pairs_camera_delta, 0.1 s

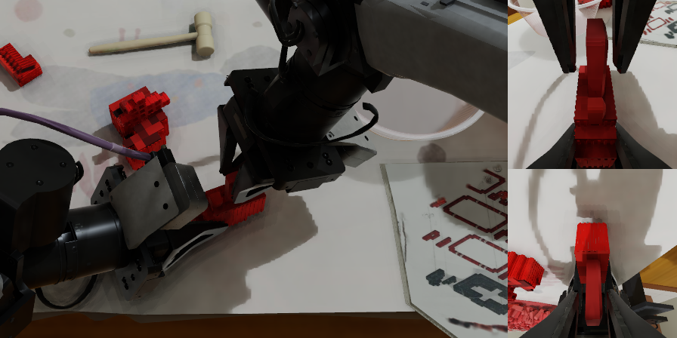R -13 8 685, -45 52 72, 39 84 -36, 22. L -43 42 731, 83 -15 53, 39 85 -36, 24. Camera 699, 4 -43 -90

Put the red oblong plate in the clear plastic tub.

R: position x=+2 y=-2 z=+2 rotation rx=+0.5 ry=+0.3 rz=-0.6 grip=-6 | L: position x=+1 y=-4 z=-2 rotation rx=+0.3 ry=+0.2 rz=-0.4 grip=-24
